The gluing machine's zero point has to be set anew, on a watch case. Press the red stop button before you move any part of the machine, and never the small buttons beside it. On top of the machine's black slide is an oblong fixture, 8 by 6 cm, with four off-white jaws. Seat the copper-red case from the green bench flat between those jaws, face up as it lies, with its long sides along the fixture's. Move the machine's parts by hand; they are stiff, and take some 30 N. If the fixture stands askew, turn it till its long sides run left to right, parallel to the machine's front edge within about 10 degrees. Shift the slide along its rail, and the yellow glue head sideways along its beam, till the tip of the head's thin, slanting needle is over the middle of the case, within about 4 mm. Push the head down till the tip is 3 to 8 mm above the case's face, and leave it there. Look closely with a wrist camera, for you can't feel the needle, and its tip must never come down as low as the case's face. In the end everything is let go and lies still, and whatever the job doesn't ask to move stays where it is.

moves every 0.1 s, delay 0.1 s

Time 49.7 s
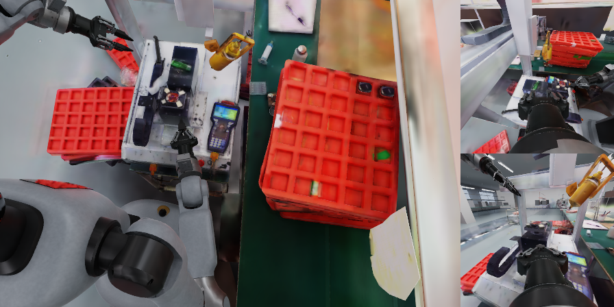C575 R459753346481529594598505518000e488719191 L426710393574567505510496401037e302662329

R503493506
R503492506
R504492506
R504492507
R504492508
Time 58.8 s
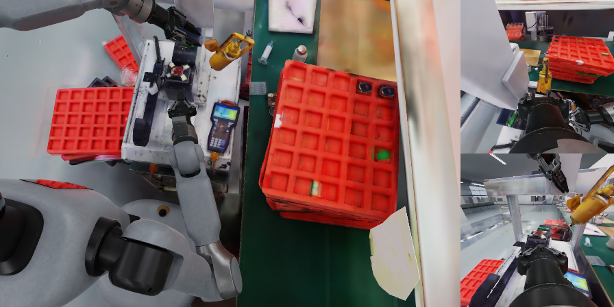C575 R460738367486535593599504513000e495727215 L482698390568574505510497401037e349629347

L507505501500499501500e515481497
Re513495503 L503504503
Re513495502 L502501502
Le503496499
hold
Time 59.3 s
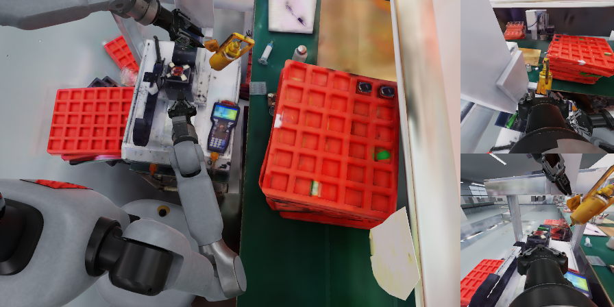C575 R460738367486535593599504513000e498726216 L484700390567574505511497401037e353625346

hold
hold
hold
hold
hold
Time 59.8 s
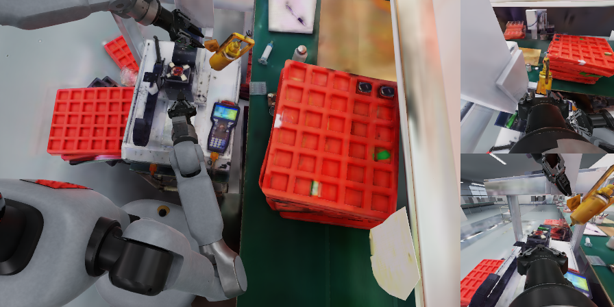C575 R460739367486535593599504513000e498726216 L484700390567574505511497401037e354625346

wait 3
L506507501
L510512501
L510515500
L507512501e513497499
L506509501e512494498
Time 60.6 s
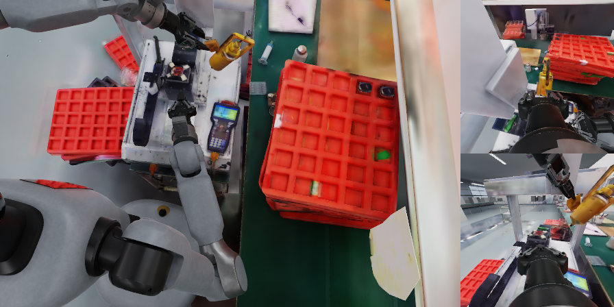C575 R460739367486535593599504513000e498726216 L488704390567574505511497401037e358626347

L504507502
L504506502
L504506501
L503506500
L502505501
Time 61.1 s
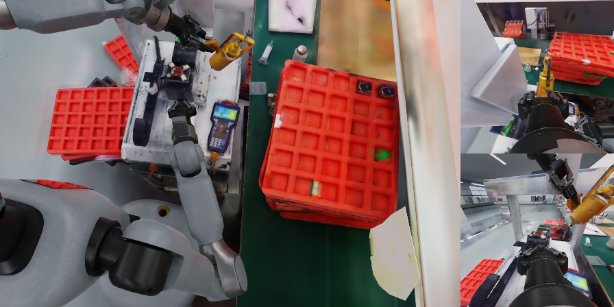C575 R460739367486535593599504513000e498726216 L491707391567574505511497401037e362625346

L502505500e507496499
L502506499e507496498
L501503500
hold
hold
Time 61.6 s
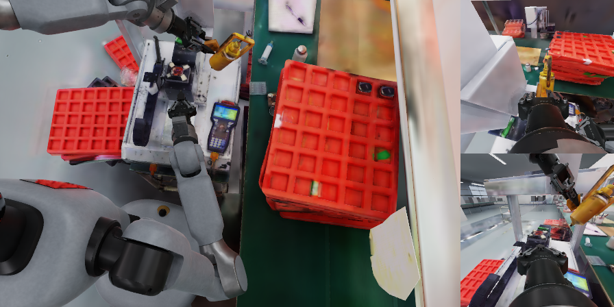C575 R460739367486535593599504513000e498726216 L491708391567574505511497401037e364625346

hold
hold
L500500500500501500463
L500500500500501500463
L500500498499500500475
L500501495499500500481
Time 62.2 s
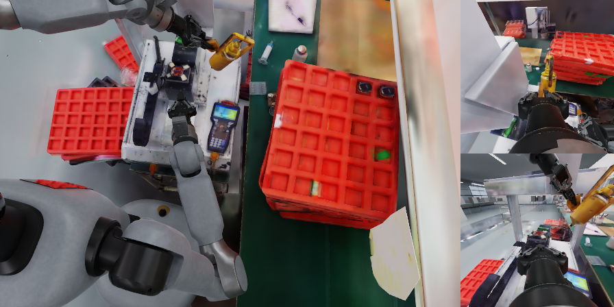C575 R460739367486535593599504513000e498726216 L491708392567574506511498401020e364625346

L500501495499500500481
L500501495499501500481
L500501495
L500501495
L500501495
L500501495
L500501495
L500501495
L500501495
L500501495
L500501495
L500501495
L500501495
L500501495
L500501495
L498502500
L495502504
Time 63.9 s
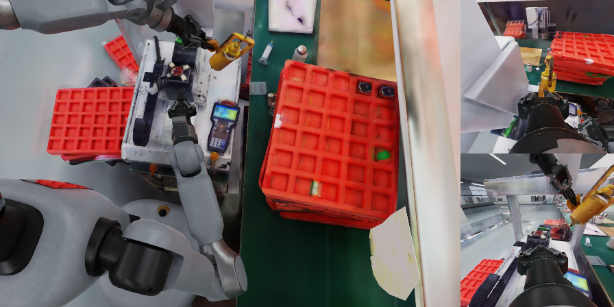C575 R460739367486535593599504513000e498726216 L491708392567574506511498401020e364625346

L493503506
L491504507
L490505509
L488506510
L487506511
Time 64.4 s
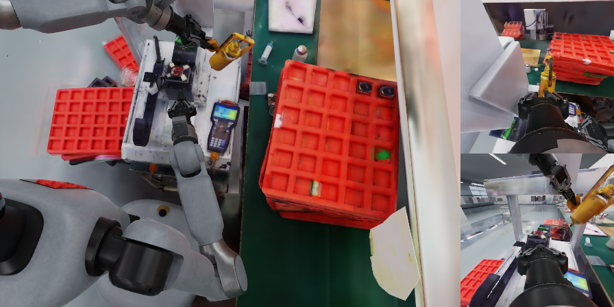C575 R460739367486535593599504513000e498726216 L491708392568573504509497400019e364625346

L486507512
L485507512500498502490
L483507513500498502490
L481507513500497503490
L480507513501497503490
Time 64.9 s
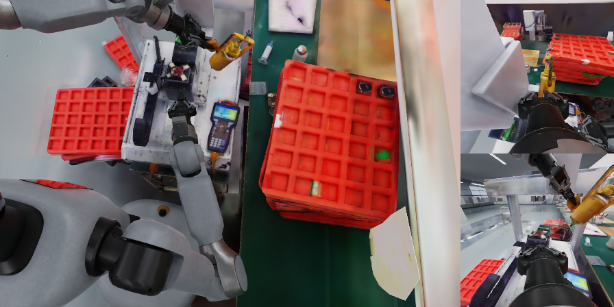C575 R460739367486535593599504513000e498726216 L491708392569572502508496400019e363626346

L477507513501497503490
L475507513501497503490
L474507514500497503490
L473507514500498503490
L471507514501498503490
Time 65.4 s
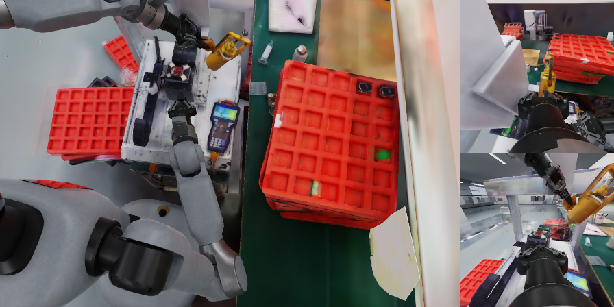C575 R460739367486535593599504513000e498726216 L488708393569572502508495400019e361625347

L500500500500500500490
L500500500500500500490
L505500500
L506500500
L505500500
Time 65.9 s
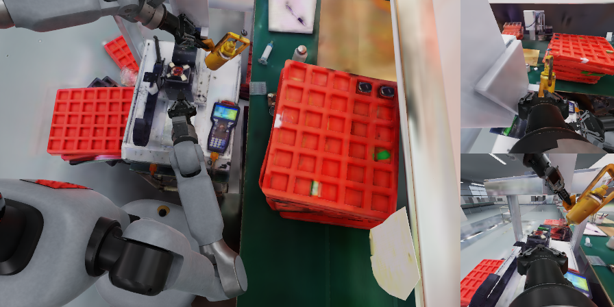C575 R460739367486535593599504513000e498726216 L487708393569572502508495400019e360625347

L505500500
L505500500
L505500500
L505500500
L503501501
L502502503
L500502504501499500490
L498503506
L497504507502498501490
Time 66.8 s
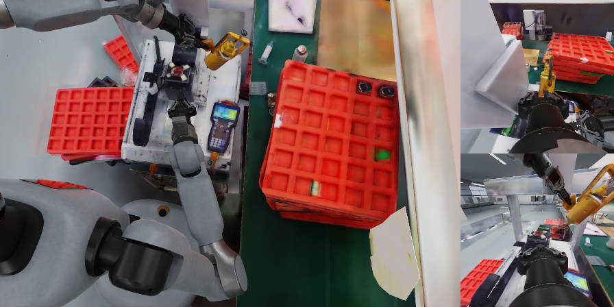C575 R460739367486535593599504513000e498726216 L487708393569572502507495400019e360625347

L496504508
L494505509
L493506510501498502490
L492506511501498502490
L492506511502498502490
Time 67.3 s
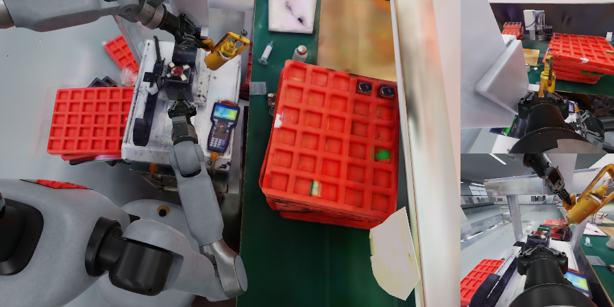C575 R460739367486535593599504513000e498726216 L487708393569572502508495400019e360625347

L490507512502497502490
L489507512502497502490
L488507512502498502490
L486507512502498502490
L484507513502497502490
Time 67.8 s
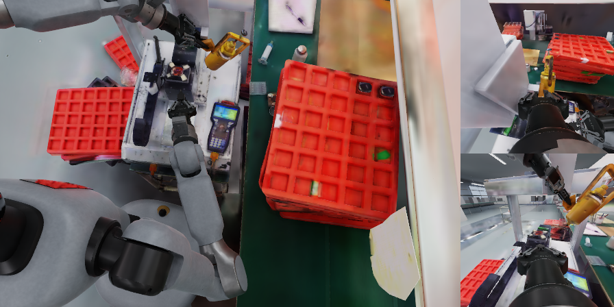C575 R460739367486535593599504513000e498726216 L487708393569572502508495400019e360625346

L482507513501497503490
L479507513501497503490
L476507513501497503490
L474507513501498503490
L474507513501498503490
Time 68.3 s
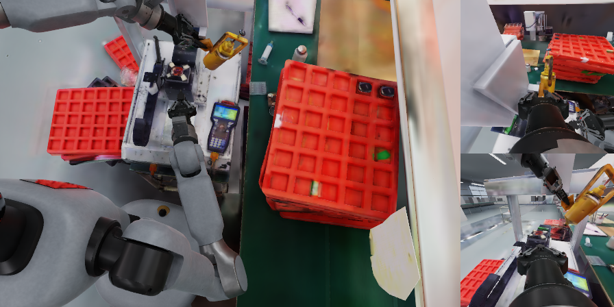C575 R460739367486535593599504513000e498726216 L485708393570572503508496400019e358625346

L474507513500497503490
L474507513500497503490
L474507513501497503490e490494498
L475507513501497503490e490493498
L474507513501498504490
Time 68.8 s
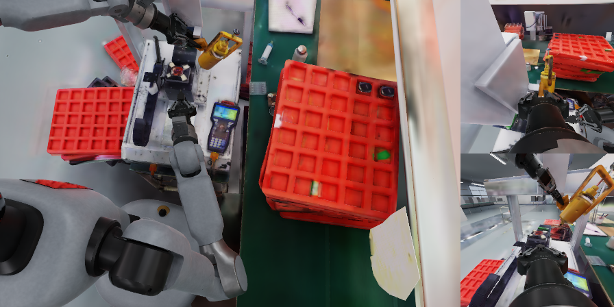C575 R460739367486535593599504513000e498726216 L480708393570571503508496400019e355623346

L474507513501498503490
L474507513501497503490
L474507513501497503490
L500500500500500500490
L500500500500500500490
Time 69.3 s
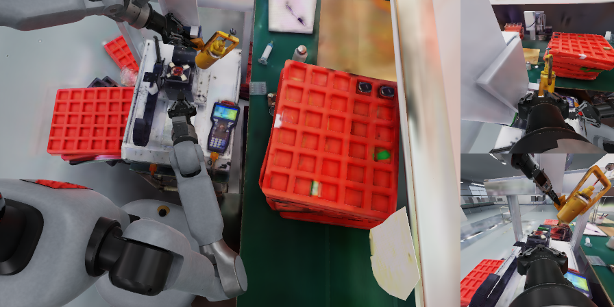C575 R460739367486535593599504513000e498726216 L478708394570572502507496400018e353623346

L503501502
L504501502
L503501502
L503501502
L501502503
